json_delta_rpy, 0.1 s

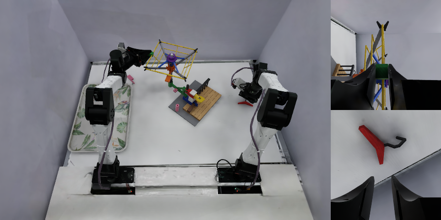R 407 -451 69, 20 -6 -98, 85 -48 20, 29. L 582 138 261, 76 -66 1, 0 1 100, 18. Camera -173 54 959, 50 0 -87, -1 -100 0

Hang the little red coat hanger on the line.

{"right": {"position": {"x": 0.6, "y": -0.3, "z": -2.0}, "grip": 0.36}, "left": {"grip": 0.00}}
